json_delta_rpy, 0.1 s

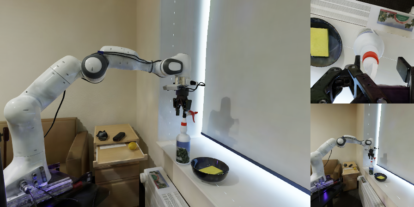R 547 -510 290, -5 1 -100, 55 84 -2, 60. Camera -380 -805 479, 89 44 -13, 45 -89 1

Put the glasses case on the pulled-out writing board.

{"arm": {"position": {"x": -3.6, "y": 3.3, "z": 3.6}, "grip": 0.69}}
